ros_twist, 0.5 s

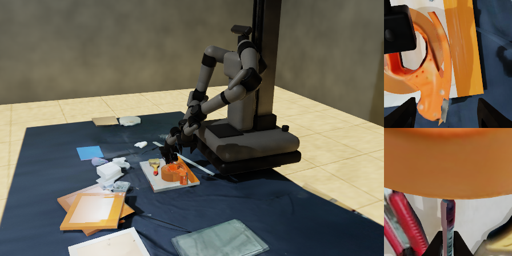R 412 -28 43, 9 -15 -98, 100 0 9, 8. L 359 141 173, -5 -32 -95, -99 15 0, 47. Camera 871 1637 880, -32 -88 -34, -94 34 0

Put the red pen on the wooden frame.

right_twist: {linear: {x: 0.001, y: 0.001, z: -0.020}, angular: {x: 0.00, y: 0.00, z: 0.00}}
right_gripper: {position: 0.002}
left_twist: {linear: {x: 0.000, y: 0.000, z: 0.000}, angular: {x: 0.00, y: 0.00, z: 0.00}}
left_gripper: {position: 0.048}
